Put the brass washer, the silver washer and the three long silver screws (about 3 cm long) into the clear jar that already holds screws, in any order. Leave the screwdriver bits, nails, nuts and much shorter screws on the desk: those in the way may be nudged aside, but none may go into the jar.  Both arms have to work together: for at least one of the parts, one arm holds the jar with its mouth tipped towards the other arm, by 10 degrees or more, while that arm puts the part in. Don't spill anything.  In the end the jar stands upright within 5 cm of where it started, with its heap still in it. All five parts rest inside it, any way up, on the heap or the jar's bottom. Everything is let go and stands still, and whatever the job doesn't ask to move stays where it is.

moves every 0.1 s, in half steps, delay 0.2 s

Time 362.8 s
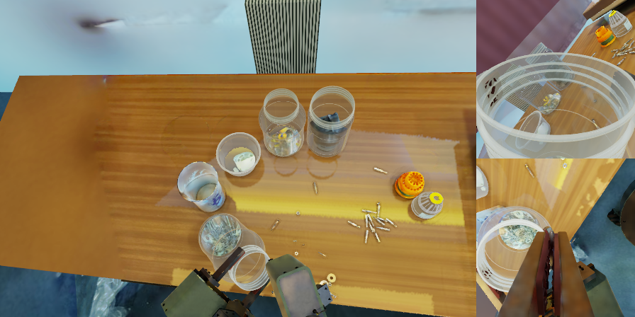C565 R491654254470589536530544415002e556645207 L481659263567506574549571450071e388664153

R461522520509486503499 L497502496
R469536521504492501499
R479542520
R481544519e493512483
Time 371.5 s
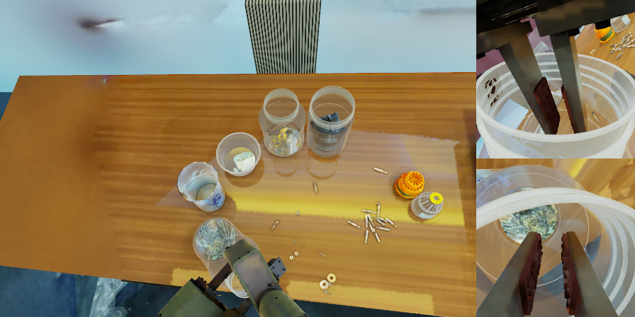C565 R475667263462584538542552426012e551648201 L479660261566506575547574452071e388662148

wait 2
R509482491
R518460483
R525446478
R526440474
R547466478495492493500
R567494485489486483500
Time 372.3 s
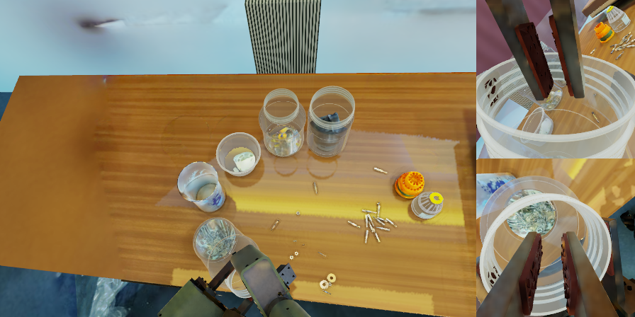C565 R480659259462585538542552425012e552647202 L479660261566506575547574452071e388662148

R583538501481482473519
R589572512476476465519
R594584515476476463507e532490523
R592582516476476465500e527488520
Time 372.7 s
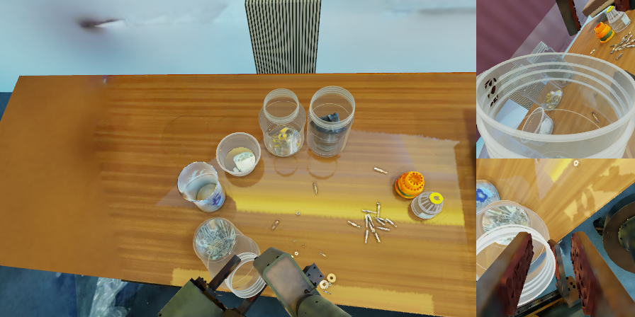C565 R493661257471593524558537427027e556645207 L479660261566506575547574452071e388662148

R585584513477476467500
R581584513479478469500
R550580508489488480500
R523576504494496491500
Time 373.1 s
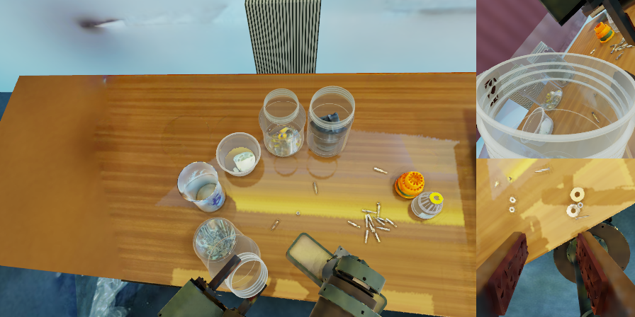C565 R512679260493600504577507437031e562643211 L479660261566506575547574452071e388662148

R508564499
R502552500
R500528500
R502508500
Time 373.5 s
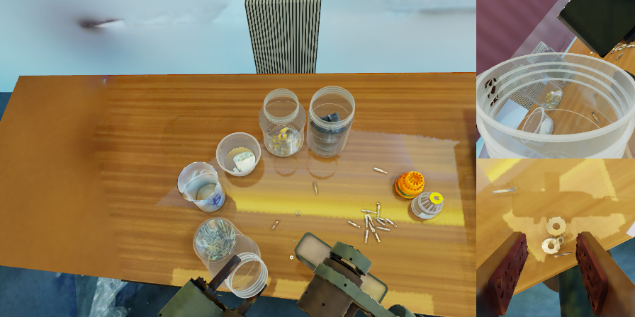C565 R517694261500600499580500440031e564644210 L479660261566506575547574452071e388662148

hold
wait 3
R502510500
R506522501
R504522501
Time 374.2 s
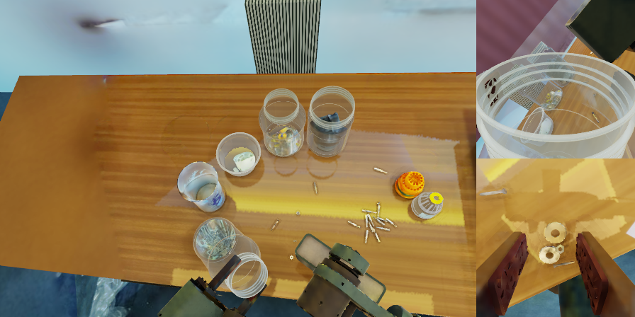C565 R518696261500600499580499440031e565644209 L479660261566506575547574452071e388662148

R502518500
R500512500
R500510500
R500506500500500500479
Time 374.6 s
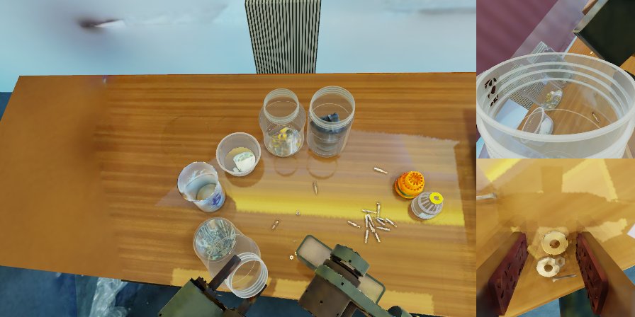C565 R518700261500600499580500440031e565645208 L479660261566506575547574452071e388662148

R500504500500500500479
R500500500500500500491
R500500500500500500494
R502500500500500500495
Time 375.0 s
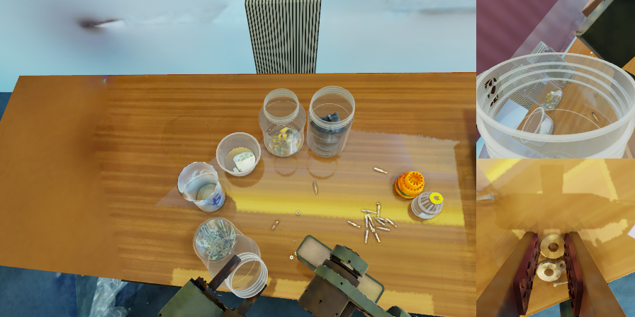C565 R518701261500600500580500440015e565646208 L479660261566506575547574452071e388662148

hold
hold
hold
hold
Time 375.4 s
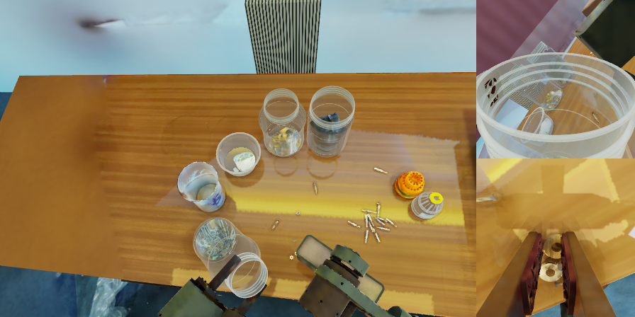C565 R518701262500600500580500440011e565646208 L479660261566506575547574452071e388662148

hold
R500484500
R500468500
R498460500
R498458500
R500476502
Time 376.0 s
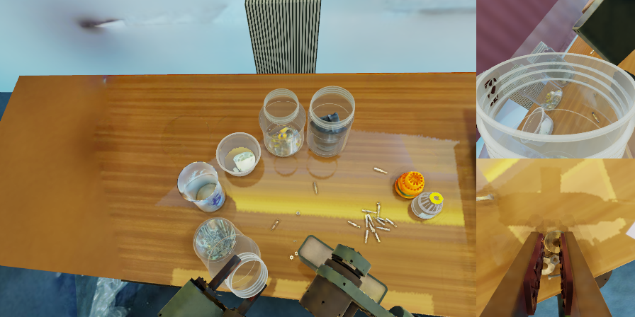C565 R519699261501600499580499440009e565645209 L479660261566506575547574452071e388662148

R500494502
R500500500
hold
R502506498500504500522
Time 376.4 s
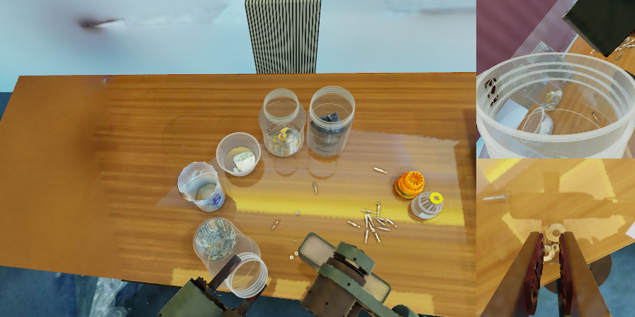C565 R519694261501600499580499440009e565644210 L479660261566506575547574452071e388662148

R504514497500506500522
R504516497500506500509
R506516497500508502500
R504510497
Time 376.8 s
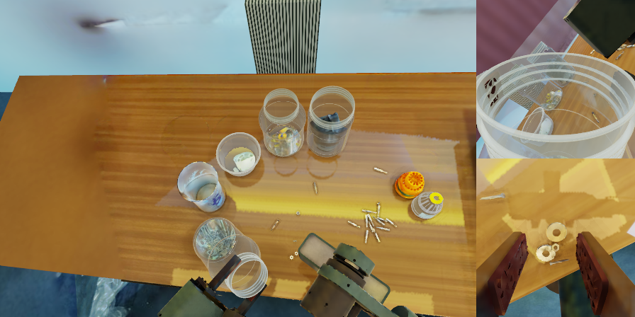C565 R519695261500600499578499438031e565645209 L479660261566506575547574452071e388662148

hold
hold
hold
R498510500
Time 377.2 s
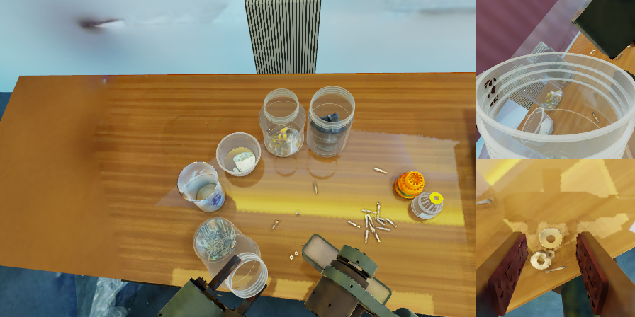C565 R520697260500600499576499435031e566646208 L479660261566506575547574452071e388662148

R496520501
R496520499
R498516500
R500514500
R500512500
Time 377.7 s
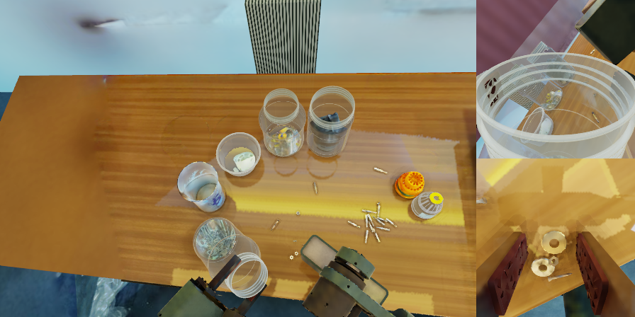C565 R519700260500600499576500435031e566646207 L479660261566506575547574452071e388662148

R500506500500500500479
R500500500502500500479
R500500500500500500491
R500500498500500500493
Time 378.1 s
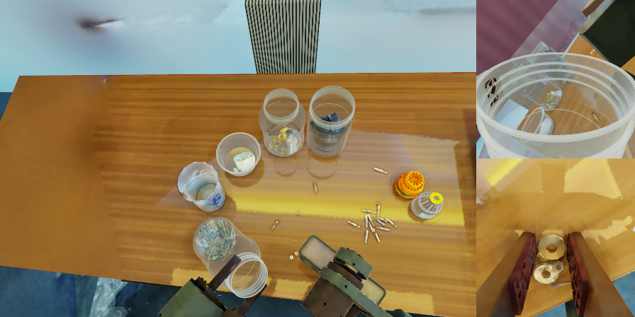C565 R518702261499600500576501435018e566647207 L479660261566506575547574452071e388662148

R500500500500500498493
R500500500500500500493
R500484500
R502468500
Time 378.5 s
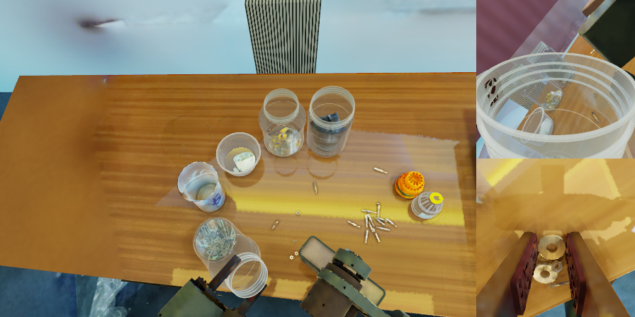C565 R518702261500600500576500435017e566647207 L479660261566506575547574452071e388662148

R500460500
R498458500
R498476500
R498492502
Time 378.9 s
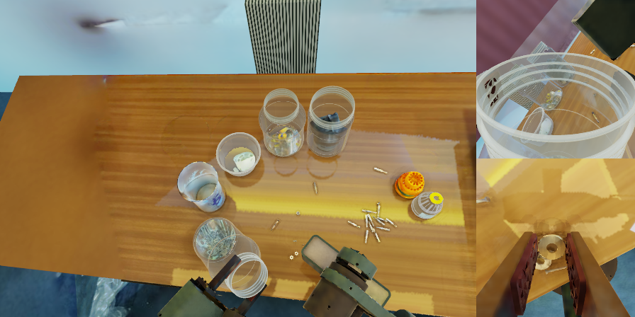C565 R520697260500600500576500435017e566646208 L479660261566506575547574452071e388662148

hold
hold
hold
hold
